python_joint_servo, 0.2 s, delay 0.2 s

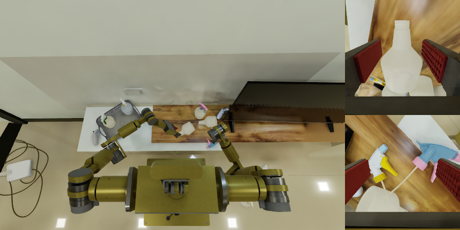R joints -89 99 -130 115 -19 -119 -12, 371 -325 90, 12 -14 -98, -68 71 -18, 83. L joints -120 -93 149 -73 144 -66 7, 414 -16 82, 7 -47 -88, 88 45 -16, 54. Camera -9 2 1410, 39 2 -92, 0 -100 -2
right.servo_j([-1.550, 1.721, -2.276, 1.999, -0.334, -2.085, -0.217])
right.gripper.move(0.083)
left.servo_j([-2.086, -1.620, 2.593, -1.281, 2.518, -1.158, 0.118])
left.gripper.move(0.054)

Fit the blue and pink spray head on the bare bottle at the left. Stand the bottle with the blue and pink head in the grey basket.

right.servo_j([-1.625, 1.758, -2.330, 1.991, -0.441, -2.030, 0.102])
left.servo_j([-2.086, -1.624, 2.591, -1.281, 2.515, -1.156, 0.117])
left.gripper.move(0.055)
